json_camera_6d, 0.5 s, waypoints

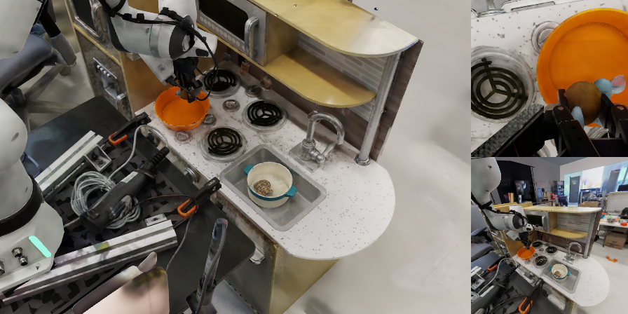R -133 -174 1369, 0 61 79, -56 -66 50, 32. Camera 1136, 0 -64 -77
{"arm": {"position": [-0.133, -0.174, 1.369], "rotation": [-0.826, 0.447, -0.344, -0.564, -0.656, 0.502], "gripper": 0.032}}

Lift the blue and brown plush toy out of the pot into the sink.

{"arm": {"position": [-0.128, -0.139, 1.402], "rotation": [-0.824, 0.435, -0.363, -0.566, -0.634, 0.527], "gripper": 0.053}}
